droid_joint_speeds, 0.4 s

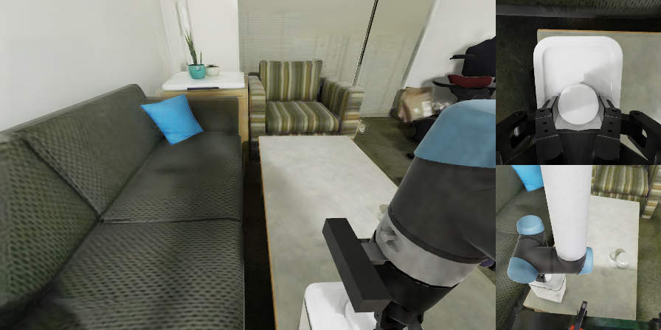R joints -175 -27 115 -178 -90 -76, 479 179 184, 0 0 -100, 99 -15 0, 47. Camera 385 371 529, 82 -14 -55, -17 -98 -1

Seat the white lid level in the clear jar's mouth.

[0.00, 0.01, -0.01, -0.01, 0.00, 0.00, 0.92]
